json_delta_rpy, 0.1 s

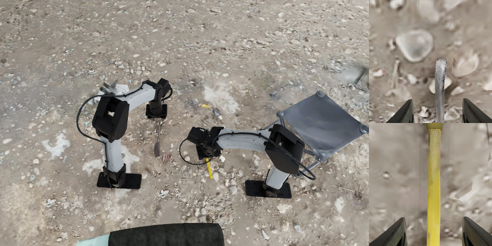R 149 -58 27, 13 3 -99, 26 -97 1, 50. L 320 195 46, -2 3 -100, 7 -100 -3, 44. Camera -180 25 936, 48 3 -88, 6 -100 0

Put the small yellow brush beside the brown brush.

{"left": {"position": {"x": -4.1, "y": 6.8, "z": 11.4}, "rotation": {"roll": 0.2, "pitch": -0.5, "yaw": 0.0}, "grip": 0.46}}
